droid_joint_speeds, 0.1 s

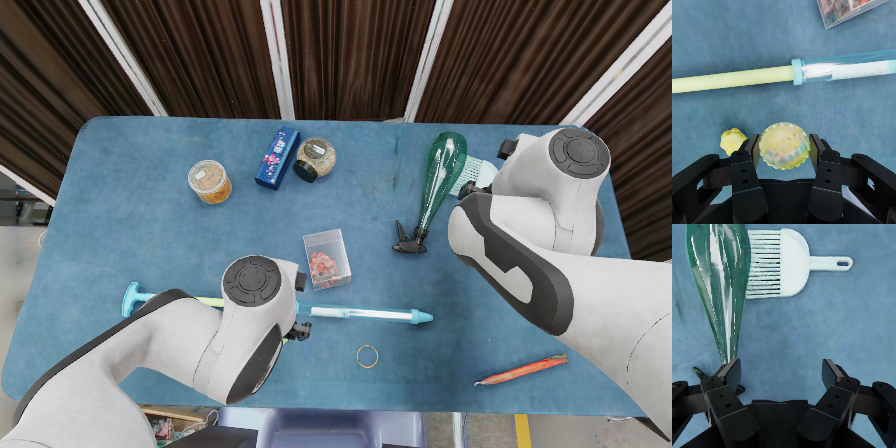R joints -8 10 4 -130 -6 152 -28, 583 -298 162, 20 -5 -98, -28 -96 -1, 76. L joints 1 -8 -29 -161 -10 148 -59, 310 99 89, -10 3 -99, -9 -100 -2, 45. Camera 250 -14 865, 36 2 -93, 10 -100 1

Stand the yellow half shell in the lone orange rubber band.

[0.00, 0.00, 0.00, 0.00, 0.00, 0.00, 0.00, 0.10, -0.18, 0.32, -0.39, 0.36, 0.17, -0.03, -0.75, 0.94]
